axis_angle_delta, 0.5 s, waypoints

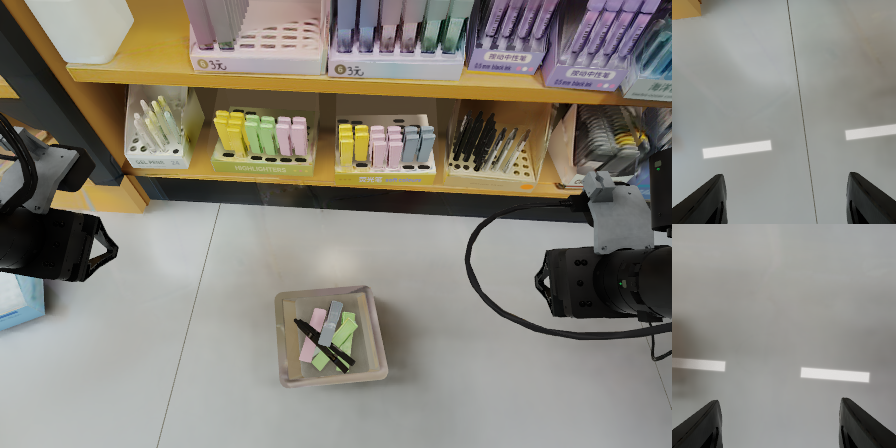R 277 -273 256, 41 3 -91, 10 -99 2, 59. L 274 289 275, 40 -5 -91, -11 -99 0, 59. Camera 74 -18 678, 53 4 -85, 7 -100 0

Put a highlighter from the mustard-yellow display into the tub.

right position: -0.3 0.3 0.0; rotation: 0.82 0.27 0.50 1.3; gripper: 6.0
left position: 0.0 0.0 0.0; rotation: -0.68 0.66 -0.32 0.1; gripper: 6.0
